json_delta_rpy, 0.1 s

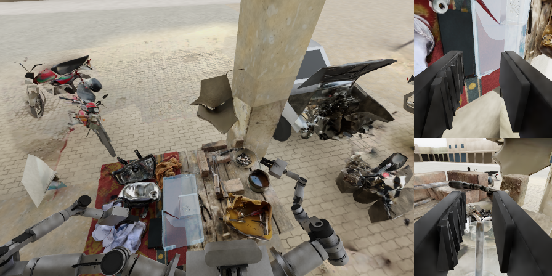R 651 -402 122, 67 74 -5, 74 -67 0, 22. L 255 468 187, 7 -64 -77, 6 -76 64, 30. Camera -122 73 1206, 70 -4 -72, -7 -100 -1

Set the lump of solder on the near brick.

{"right": {"position": {"x": 0.0, "y": -1.5, "z": 12.8}, "grip": 0.32}, "left": {"grip": 0.40}}
